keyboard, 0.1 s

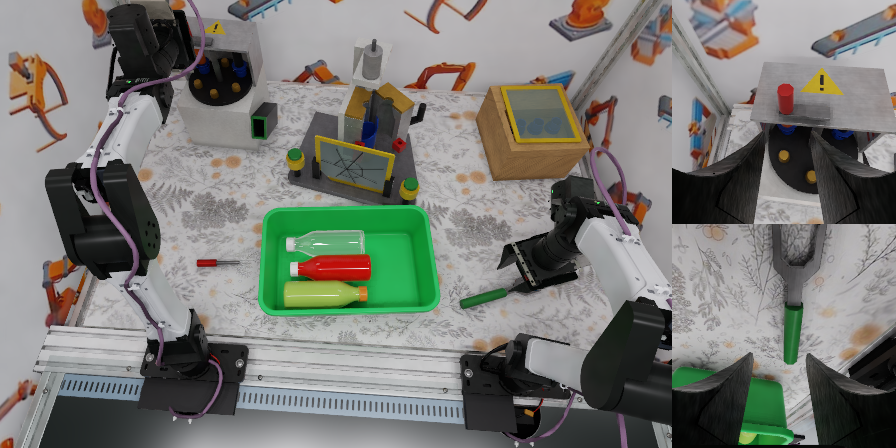R 359 772 296, 2 100 5, 27 4 -96, 46. L -309 554 715, 0 16 99, 100 0 0, 40. Camera 850, 1 88 47, 100 -1 0

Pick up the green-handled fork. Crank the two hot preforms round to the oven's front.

R> x1
